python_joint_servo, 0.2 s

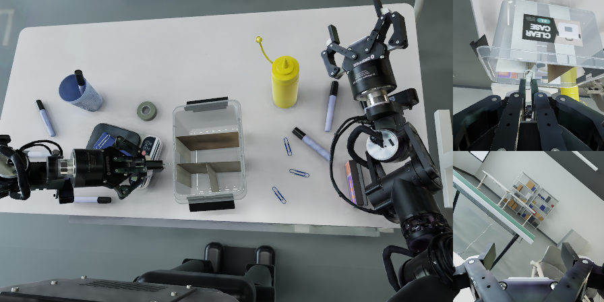R joints 34 -27 39 49 22 27 17, 586 -313 266, 97 22 6, 13 -77 62, 87. L joints -55 50 -1 -105 -59 8 16, 294 80 174, 18 -75 -64, 96 27 -4, 9. Camera 161 -193 851, 24 17 -95, 7 -98 -16
right.servo_j([0.594, -0.472, 0.680, 0.851, 0.385, 0.478, 0.292])
right.gripper.move(0.087)
left.servo_j([-0.957, 0.867, -0.009, -1.838, -1.033, 0.142, 0.279])
left.gripper.move(0.009)

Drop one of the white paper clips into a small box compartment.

left.servo_j([-0.931, 0.800, -0.014, -1.850, -1.037, 0.131, 0.225])
left.gripper.move(0.000)
